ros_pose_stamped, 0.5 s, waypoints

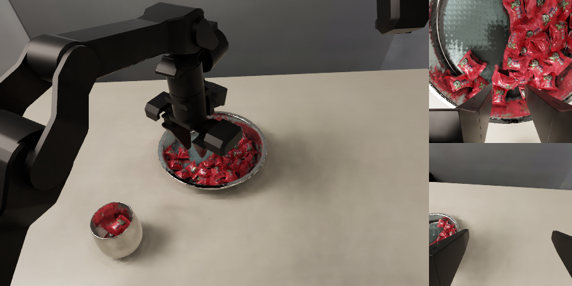R 351 -286 309, 78 0 -63, -1 -100 -1, 86. L 393 22 66, 2 -3 -100, -70 -72 1, 33. Camera 0 16 464, 71 -6 -70, -11 -99 -3
right_pose: {position: {x: 0.3506, y: -0.2858, z: 0.3094}, orientation: {x: -0.903, y: 0.006, z: -0.429, w: 0.002}}
right_gripper: {position: 0.0860}
left_pose: {position: {x: 0.3930, y: 0.0224, z: 0.0662}, orientation: {x: 0.927, y: -0.375, z: 0.014, w: 0.009}}
left_gripper: {position: 0.0333}

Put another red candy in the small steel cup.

right_pose: {position: {x: 0.3506, y: -0.2859, z: 0.3095}, orientation: {x: -0.903, y: 0.006, z: -0.429, w: 0.002}}
left_pose: {position: {x: 0.4028, y: 0.0041, z: 0.0510}, orientation: {x: 0.889, y: -0.458, z: 0.017, w: 0.008}}
